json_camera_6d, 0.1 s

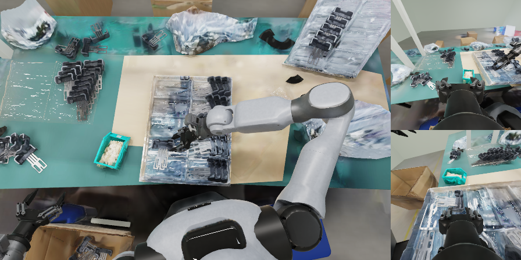R -103 64 1106, -65 32 69, 4 -89 45, 51. L -475 203 850, 7 -59 80, 100 10 -2, 90. Camera 1148, 0 -29 -96
{"right": {"position": [-0.103, 0.064, 1.106], "rotation": [-0.760, -0.325, -0.563, 0.044, -0.890, 0.454], "gripper": 0.051}, "left": {"position": [-0.475, 0.203, 0.850], "rotation": [0.067, -0.802, -0.593, 0.995, 0.097, -0.018], "gripper": 0.090}}

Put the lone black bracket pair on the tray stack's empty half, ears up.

{"right": {"position": [-0.102, 0.064, 1.105], "rotation": [-0.760, -0.326, -0.562, 0.045, -0.889, 0.455], "gripper": 0.052}, "left": {"position": [-0.475, 0.203, 0.850], "rotation": [0.067, -0.802, -0.593, 0.995, 0.097, -0.018], "gripper": 0.090}}
